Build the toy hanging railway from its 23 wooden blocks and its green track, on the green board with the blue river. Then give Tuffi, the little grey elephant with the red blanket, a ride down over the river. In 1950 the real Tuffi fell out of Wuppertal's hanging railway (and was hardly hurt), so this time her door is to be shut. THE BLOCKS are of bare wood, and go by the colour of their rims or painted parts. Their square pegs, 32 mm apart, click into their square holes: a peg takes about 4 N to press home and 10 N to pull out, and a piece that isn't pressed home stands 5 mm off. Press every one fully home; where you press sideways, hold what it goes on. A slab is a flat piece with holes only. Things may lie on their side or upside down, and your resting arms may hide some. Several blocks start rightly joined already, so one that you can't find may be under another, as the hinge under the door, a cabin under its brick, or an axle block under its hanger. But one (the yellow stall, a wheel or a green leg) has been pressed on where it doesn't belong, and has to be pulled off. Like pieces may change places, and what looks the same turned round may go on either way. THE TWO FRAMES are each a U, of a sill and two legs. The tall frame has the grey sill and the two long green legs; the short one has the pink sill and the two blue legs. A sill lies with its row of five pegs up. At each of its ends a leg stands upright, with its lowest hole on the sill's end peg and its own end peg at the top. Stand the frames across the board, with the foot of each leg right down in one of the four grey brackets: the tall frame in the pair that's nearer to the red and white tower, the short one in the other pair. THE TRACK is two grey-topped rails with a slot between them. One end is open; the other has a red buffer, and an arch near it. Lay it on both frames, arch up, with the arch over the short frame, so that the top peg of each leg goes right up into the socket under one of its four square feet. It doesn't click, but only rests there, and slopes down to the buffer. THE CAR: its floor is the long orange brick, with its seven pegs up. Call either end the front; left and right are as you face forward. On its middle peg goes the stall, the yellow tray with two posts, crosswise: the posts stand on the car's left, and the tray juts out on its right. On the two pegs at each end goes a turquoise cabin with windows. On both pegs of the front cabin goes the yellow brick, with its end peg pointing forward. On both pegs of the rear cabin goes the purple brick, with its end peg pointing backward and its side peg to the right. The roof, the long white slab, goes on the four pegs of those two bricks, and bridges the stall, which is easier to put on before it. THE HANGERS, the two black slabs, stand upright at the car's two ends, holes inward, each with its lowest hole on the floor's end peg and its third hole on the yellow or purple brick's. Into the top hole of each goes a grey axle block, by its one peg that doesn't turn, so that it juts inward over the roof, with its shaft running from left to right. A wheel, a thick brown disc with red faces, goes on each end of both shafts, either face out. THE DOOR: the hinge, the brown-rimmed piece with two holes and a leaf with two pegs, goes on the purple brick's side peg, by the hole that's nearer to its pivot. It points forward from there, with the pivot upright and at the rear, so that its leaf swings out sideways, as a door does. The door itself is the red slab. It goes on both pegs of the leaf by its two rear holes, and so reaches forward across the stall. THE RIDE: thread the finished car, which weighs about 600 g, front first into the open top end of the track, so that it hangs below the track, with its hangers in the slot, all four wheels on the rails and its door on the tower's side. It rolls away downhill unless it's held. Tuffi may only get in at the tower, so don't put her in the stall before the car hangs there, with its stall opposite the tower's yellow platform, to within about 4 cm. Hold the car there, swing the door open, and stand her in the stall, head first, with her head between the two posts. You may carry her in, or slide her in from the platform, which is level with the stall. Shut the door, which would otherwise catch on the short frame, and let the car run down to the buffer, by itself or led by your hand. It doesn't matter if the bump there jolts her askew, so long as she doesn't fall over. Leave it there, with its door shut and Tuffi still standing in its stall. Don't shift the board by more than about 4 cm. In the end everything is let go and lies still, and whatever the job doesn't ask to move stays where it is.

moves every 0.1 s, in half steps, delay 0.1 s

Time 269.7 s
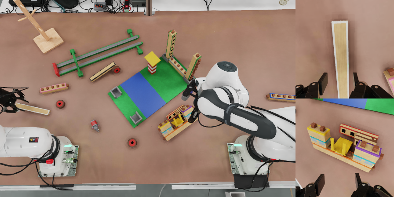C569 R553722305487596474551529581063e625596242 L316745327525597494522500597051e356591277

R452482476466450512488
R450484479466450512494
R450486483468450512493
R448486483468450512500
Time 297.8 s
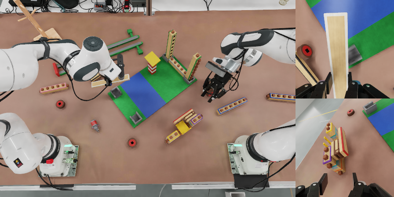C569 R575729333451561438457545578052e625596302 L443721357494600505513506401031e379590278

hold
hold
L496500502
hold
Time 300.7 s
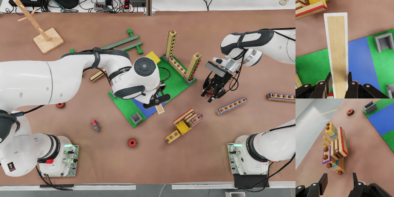C569 R575729333451561438457545578052e625596302 L505712333508599513406512467031e399595281

L580494461508554500490
L578496461510554500490
L576496461510554502490
L574498459512554502490
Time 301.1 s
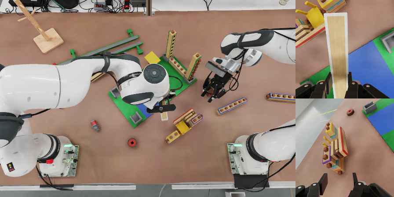C569 R575729333451561438457545578052e625596302 L516711325511599513401512494031e404597281

L572498461514554502490
L570498461514554502490
L566500459514554502490e532520516
L564500459514554502490e530520516
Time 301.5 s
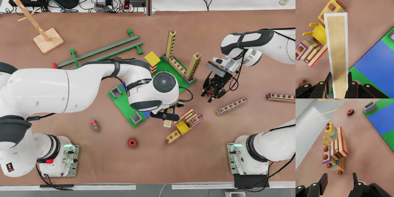C569 R575729333451561438457545578052e625596302 L526711317515598513403512522031e408599281

L560502459516552502490
L556504461514552502490
L554506461516554502490
L554508457516554502490
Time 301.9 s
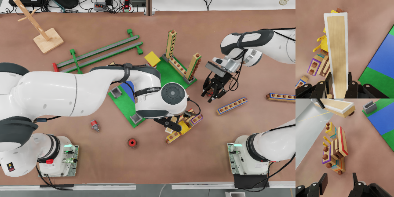C569 R575729333451561438457545578052e625596302 L534711308517598514413509548031e412601282

L556512455516554502490
L558516453516554502490
L556526455514550502490
L552534461514546502490
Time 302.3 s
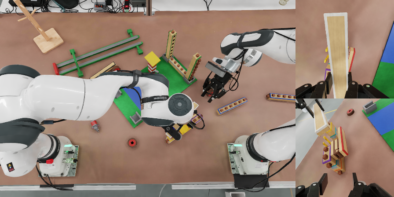C569 R575729333451561438457545578052e625596302 L541713300519597514429504570031e416604282

L542530474512532500490
L532534488508520498490
L524534498506512496490
L520532504506508496490
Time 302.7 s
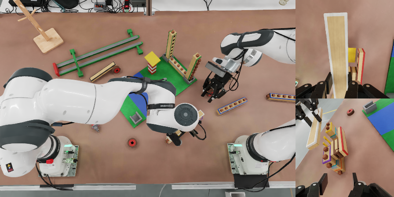C569 R575729333451561438457545578052e625596302 L545719295519597514440500580031e421608282

L518528506506506494490
L516518506504504494490
L516514506504504494490
L514514508504502494490
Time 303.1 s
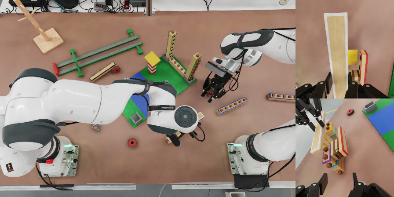C569 R575729333451561438457545578052e625596302 L545723294519597514442500581031e423610283

L514514508506502494490
L514516510506502494490
L512516508506502494490
L512512508504502494490
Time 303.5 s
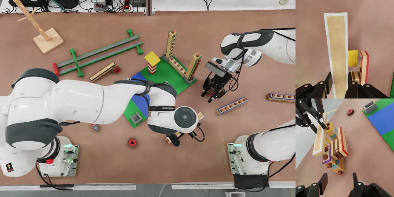C569 R575729333451561438457545578052e625596302 L546726295519597514443500582031e424610284

L512506506504500494490
L512502506504500494490
L512498506504500494490
L512496506504500494490
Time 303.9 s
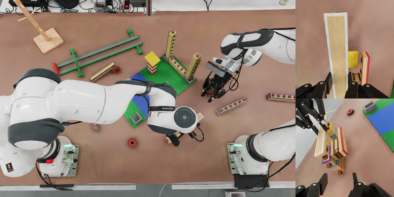C569 R575729333451561438457545578052e625596302 L546727295519597514443500582031e425611284

L512496506504500494490
L508498506
L504500504
hold
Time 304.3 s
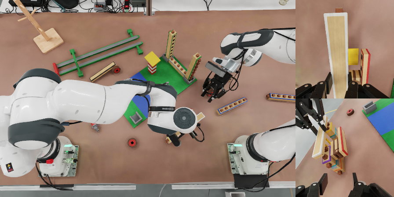C569 R575729333451561438457545578052e625596302 L547726295522596515444500583031e425611284

hold
hold
hold
hold
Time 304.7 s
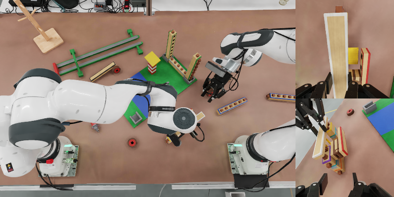C569 R575729333451561438457545578052e625596302 L547727296522596516443500582031e425611284

hold
L498500496
L498500496
hold
hold
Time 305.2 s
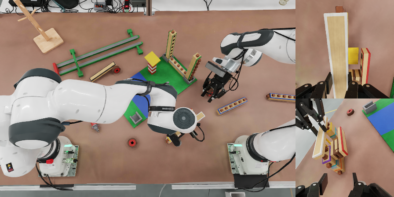C569 R575729333451561438457545578052e625596302 L547727296522596516443500582031e425611284

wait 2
L498502502500502502490
L498504502498502502490
L498508502
L500510500
L500510500
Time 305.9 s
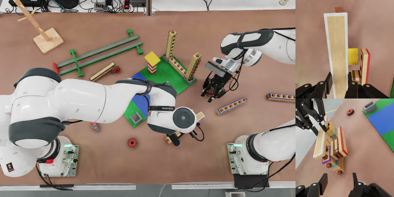C569 R575729333451561438457545578052e625596302 L547727296522596515443500582031e425611285

L502508498
L502506498
L504504498
L504502500
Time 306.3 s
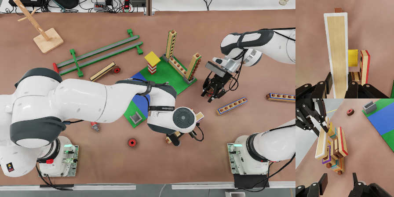C569 R575729333451561438457545578052e625596302 L547728296521597515443500582031e425612285

hold
hold
hold
hold
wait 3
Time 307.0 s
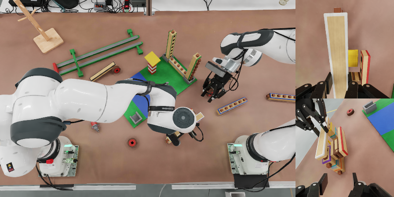C569 R575729333451561438457545578052e625596302 L547729296521597515444500583031e425612285

hold
hold
hold
hold
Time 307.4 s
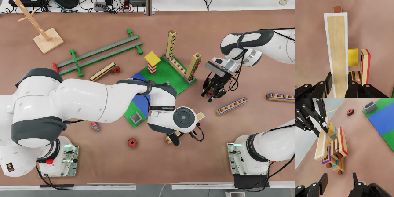C569 R575729333451561438457545578052e625596302 L547728296522597515444500583031e426612285

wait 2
L498502498
L498502498498500498490
L498504498
L498504498
L496506498
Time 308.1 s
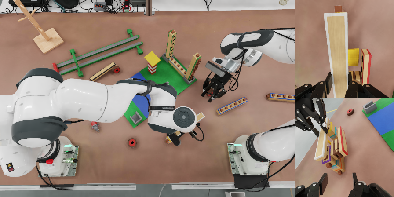C569 R575729333451561438457545578052e625596302 L547729296522597514444501583031e426612285

L496506498
L496504498
L496504500
L496504500
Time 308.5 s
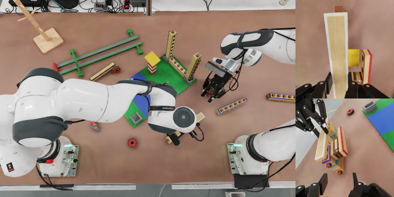C569 R575729333451561438457545578052e625596302 L548729296522597514444501583031e426613285

L496504500
L494506500
L494506500
L494506502
L494508500
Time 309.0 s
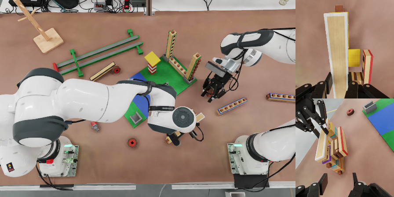C569 R575729333451561438457545578052e625596302 L548730295523596514444502583031e426613285

L494510500
L494510500
L494510500
L494510500
L494510500
L494510500
L494510500
L494510500
L494510500
L494510500
L494510500
L494510500
L494510500
L492510500
L492510500
L490502502
L488494502
L488490502
L488486502
L488486502
L488486502
L488488502
L488490502
L488492502
L490494500
L494494500
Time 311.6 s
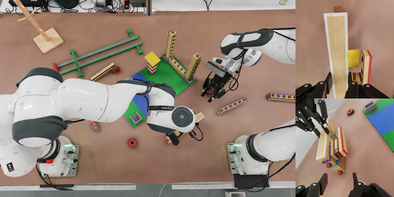C569 R575729333451561438457545578052e625596302 L547730296523596514444501583031e426612286

L496494498
L496496498
L496496498
L496498498
L496498498
L496500498
L496500498
L496502498
L496504498
L496504500
L496506500
L496508500
L496508500
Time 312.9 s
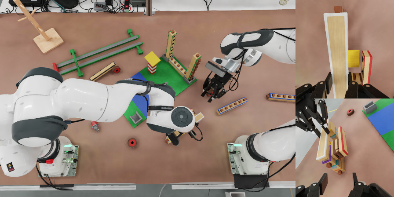C569 R575729333451561438457545578052e625596302 L547730296523596513444502583031e426612286

L498506500
L500504500
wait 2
L500504498
L500504496504502500490
L500510496
L500516496
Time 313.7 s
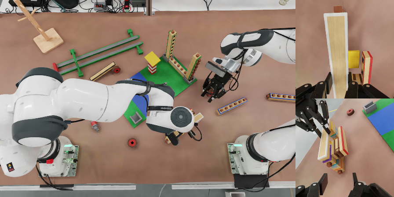C569 R575729333451561438457545578052e625596302 L546731296523596513444502583031e426612286

L500522498
L500528500
L500536500
L500544500
L500550500
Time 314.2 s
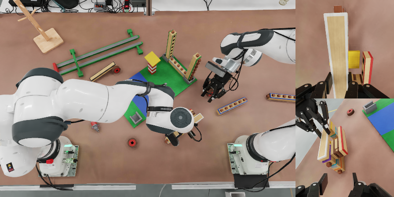C569 R575729333451561438457545578052e625596302 L546731295523596513444502583031e426612285

L500558500
L500564500
L500570500
L500574500
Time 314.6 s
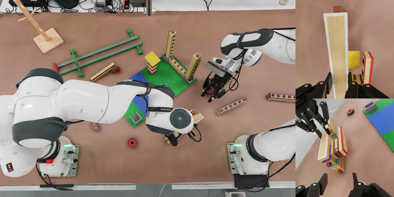C569 R575729333451561438457545578052e625596302 L546732295523596514444501583031e426612285

L500578502
L500574500502500504490
L500500500500500500490
hold
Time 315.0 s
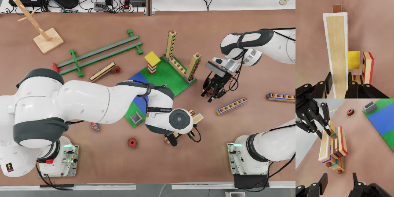C569 R575729333451561438457545578052e625596302 L547732295524596514445501583031e426613285

L508500504
L508500504
L510500506500500502490
L510500506502500504490
L510500506
L510500506
L510500506
L510500506
L510500504
L508500502
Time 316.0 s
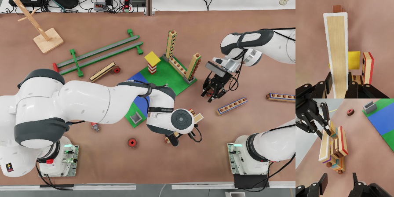C569 R575729333451561438457545578052e625596302 L547732296522596515444500583031e427613285

L508500500
L506500498
L504500498
L502500498500500498514
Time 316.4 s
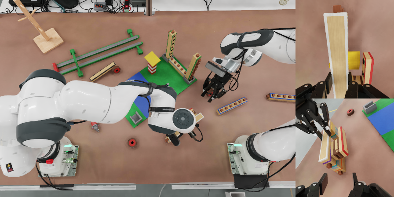C569 R575729333451561438457545578052e625596302 L547732296522596515444499583031e427614285

hold
hold
hold
L500500498500500498490
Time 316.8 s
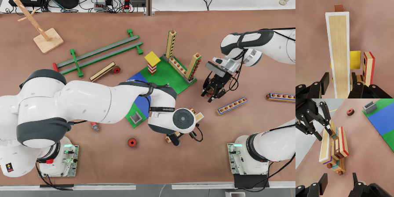C569 R575729333451561438457545578052e625596302 L548732296522596515444500583045e427614285

L498500498500500498490
L498500500500500500491
L496500500
L496500500
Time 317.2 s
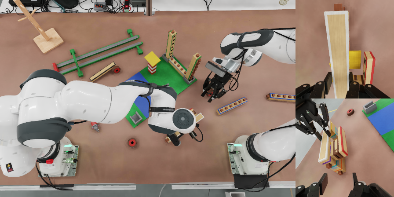C569 R575729333451561438457545578052e625596302 L548732296523596515445500583035e427614285

L496500500
L496500500
L496500500
L496500500
L496500500
L496500500500500500507
L496500500500500500507
L496500500500500500506
hold
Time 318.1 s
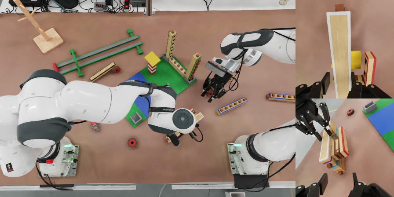C569 R575729333451561438457545578052e625596302 L548733296522596515445500583042e427614285

hold
hold
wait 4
L498498502500500500510
L498498502500500500510
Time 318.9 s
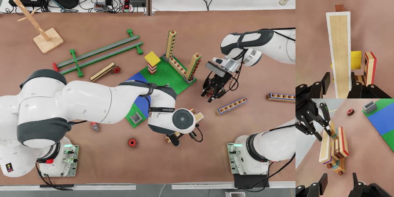C569 R575729333451561438457545578052e625596302 L548733296523596515445500583042e427614285

L498498502500500500510
hold
hold
hold
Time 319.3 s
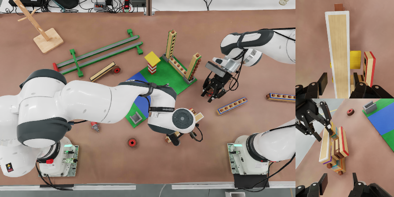C569 R575729333451561438457545578052e625596302 L548733296523596515445500583052e427614285

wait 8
R510498510500502496500 L496482496
R520496518500504490500 L492464494
R532496528500506486500 L484436490500496500500
R540494534498508482500 L474416488500492500500
R532494528498508484500 L470426490500490502500
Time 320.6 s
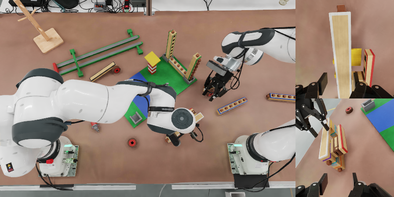C569 R578729336453563439459546579052e625596302 L548728296524596515445501583052e425612284

R538492532498512480500 L466432488496474500500
R544492536498514478500 L464442486494460498500
R550494543498518472500 L466452486492450496505
R552494547498522468500 L468458486492446494505
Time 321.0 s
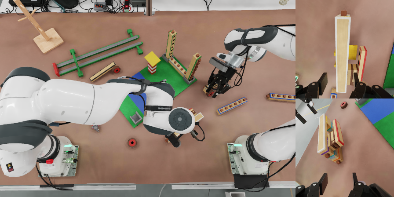C569 R585729341456567440468550580052e626596302 L544716295524595519434502575052e419605281

R548496546498524466500 L470464488492444494507
R542498544498526466500 L472468492492442492500
R538502542500526464500 L474470496494442492505
R536506540500528464500 L476472498494442490500
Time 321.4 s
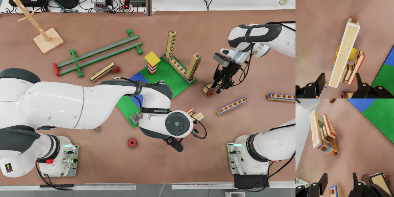C569 R591728347461572443482555581052e627596302 L542711294524595522419507558059e415602278

R532508538502528464500 L478472500496444490505
R530508536502528466500 L478474502496444490500
R528508536502530466500 L478474504498444488500
R526508536504530468500 L478474504498444488500
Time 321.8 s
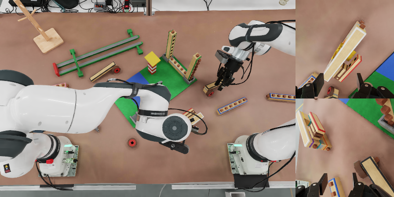C569 R595730351466577446502558582052e627596302 L539708293523594525407514534064e412600276

R526506536504530468500 L476472504498444486500
R524506534504530468500 L472472506498446486500
R524502534504532468500 L468470508496446484506
R522502532504532468500 L466470508496446484506
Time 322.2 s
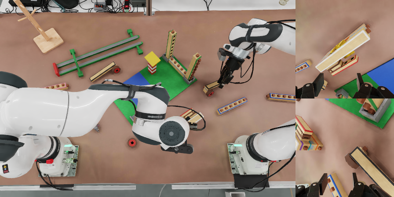C569 R599731356471582450521556580052e627596302 L536705294523593529403521508064e409598274

R520500532506532468500 L462470510496446482506
R520498532506532470500 L458470510496446482500
R518496530508532470500 L454470510494446482500
R516492528508532470500 L452468510494446480500
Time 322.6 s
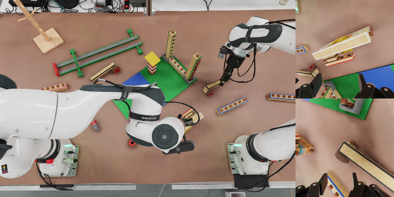C569 R602732360477585453540552575052e627596302 L531701295523592533406530482070e404596272

R516490528508532470500 L448468511494446480500
R514488526508532472500 L446466513494446478500
R512484526510534472500 L442466513492446478500
R512484526512534472500 L438466513490448476500
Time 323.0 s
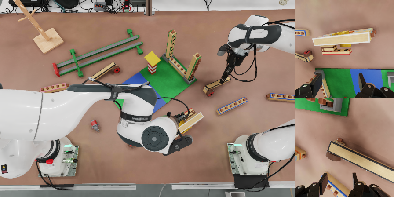C569 R605733363483588457558545568052e627596302 L525698297523591536418538457070e397593271

R510482524512534472500 L434464515490448476500
R510480522512534474500 L432464517488450474500
R508478520514534474500 L428464517488450472500
R510480520514534474500 L426464519486450472500
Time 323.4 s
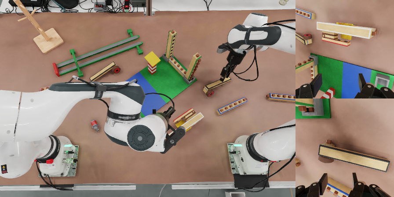C569 R607732367489591461573534559052e627595301 L515694299524590537436543436070e387591269

R508480518514536476500 L420462521486450470500
R508480516514536476500 L418462523484450470500
R506482516516536476500 L412460525484450468500
R506482514516534476500 L410460525482450468500e386504463
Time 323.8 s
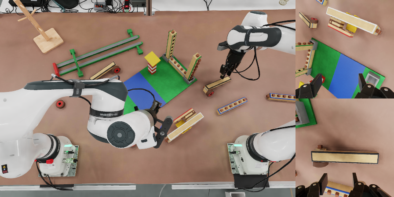C569 R609732370495594465585522547052e627595300 L504691302526589538459546421070e375589266

R504482512516534478500 L406462523480452468500e382510459
R504484508516534480500 L404462521478452470500
R502484504516526486500 L428468511482464476500
R502484502516524486500 L430468507482466476500
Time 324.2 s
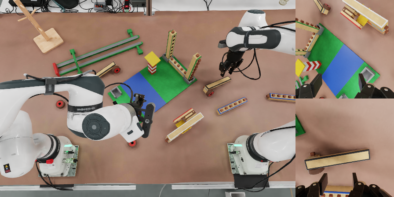C569 R611731373501595469593511534052e627595299 L490687307528588539484544412070e360590262

R500484502516526486500 L430468507480464474500
R498484500516524486500 L442472505480468476500
R496486498516524486500 L434470511480468476500
R496486498516524486500 L426466513478466474500
